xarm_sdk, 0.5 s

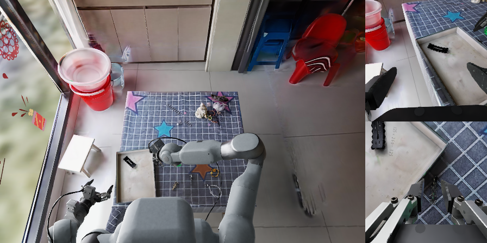R 464 77 64, 27 27 -92, 71 -70 0, 30. L 303 326 155, 79 -23 -57, -27 -96 2, 100. Camera 4 -39 1291, 50 -3 -87, -1 -100 2
right.set_servo_cartesian([464.4, 76.8, 64.5, 179.9, -22.3, 45.5])
right.set_gripper_position(251)
left.set_servo_cartesian([302.9, 326.4, 155.3, 178.1, -55.1, -14.2])
left.set_gripper_position(850)

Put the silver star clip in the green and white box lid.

right.set_servo_cartesian([462.0, 67.2, 54.5, 180.1, -22.1, 45.3])
right.set_gripper_position(240)
